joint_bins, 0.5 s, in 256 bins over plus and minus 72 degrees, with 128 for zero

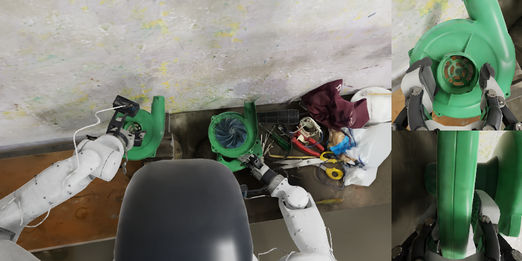R joints -94 -59 81 -81 -153 19 -37, 423 -209 71, 74 67 -11, 10 5 99, 38. L joints 29 -36 -31 -123 32 34 -63, 466 150 274, 64 -21 -74, -42 -90 -11, 63. Camera 56 -31 1208, 39 -2 -92, -6 -100 -1

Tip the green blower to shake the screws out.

128 128 128 128 128 128 128 0 132 136 124 127 123 123 134 45
